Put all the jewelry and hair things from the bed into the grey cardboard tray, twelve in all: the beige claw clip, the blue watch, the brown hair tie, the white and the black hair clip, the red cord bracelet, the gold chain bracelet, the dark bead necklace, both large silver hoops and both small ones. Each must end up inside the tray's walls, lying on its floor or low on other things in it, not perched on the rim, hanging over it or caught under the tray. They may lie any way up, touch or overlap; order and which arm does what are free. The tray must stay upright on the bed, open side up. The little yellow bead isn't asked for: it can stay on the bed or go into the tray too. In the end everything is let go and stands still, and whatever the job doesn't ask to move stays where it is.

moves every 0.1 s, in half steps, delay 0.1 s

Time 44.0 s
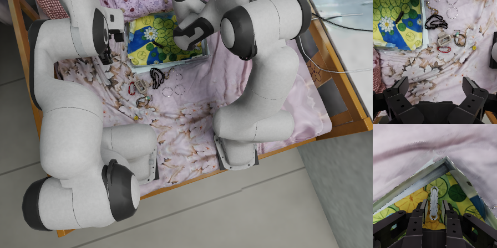C581 R505792389515599492453500412024e544645331 L429722348498600499513499401085e448636231

R481442383496510491500
R488464380496510491500
R487482382494510492500
R486490386494512492500
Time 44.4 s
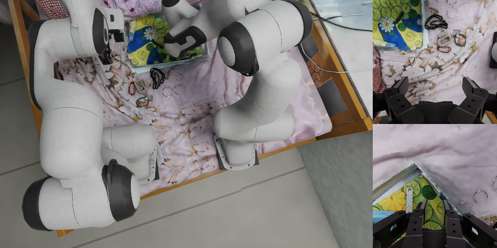C581 R500785375518598489449500414024e542639321 L429722348498600499513499401085e448636231

R485494392495512493500
R483498392495512493500
R483500394496512491500
R485502394496510491500
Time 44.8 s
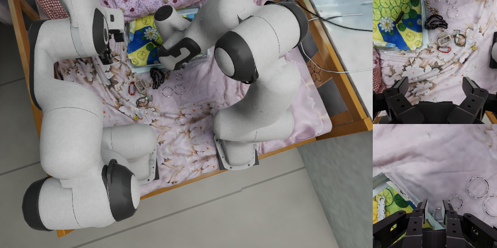C581 R495786361521597486445499416024e539637317 L429722348498600499513499401085e448636231

R484504396495510493500
R486506398495510493500
R488508407495510493500
R493504429497510495500
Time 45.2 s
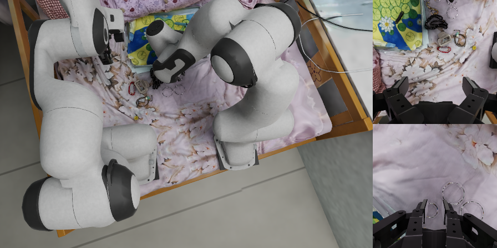C581 R491789347524596482442500419024e536637315 L429722348498600499513499401085e448636231

R495510439497508495500
R495514450497508497500
R496518454496506499500
R494520456496506499500
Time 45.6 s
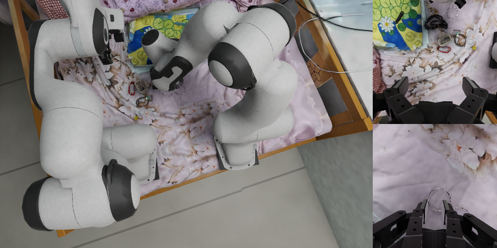C581 R489790339526595482440501420024e534637314 L429722348498600499513499401085e448636231

R493522459496506501500
R494524464496506501500
R495524468496504501500
R496522470e482508508
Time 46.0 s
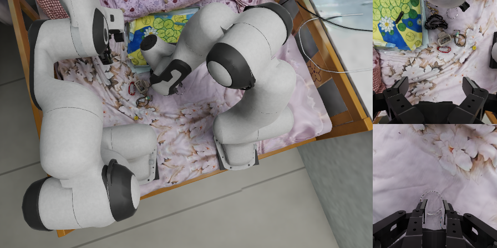C581 R488792335527595481438502422024e533638315 L429722348498600499513499401085e448636231

R496522470e482508506
R498520473
R499516477
R502512482496504501500
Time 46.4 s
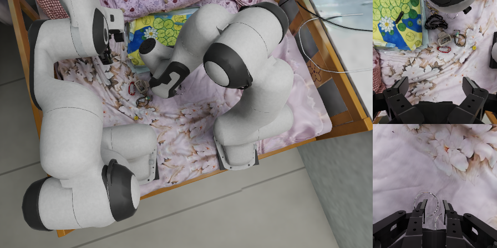C581 R487793333527594481438502421024e531638315 L429722348498600499513499401085e448636231

R505512487496504501500
R505510489496504501500
R505510489496504501500
R503510488496504501500
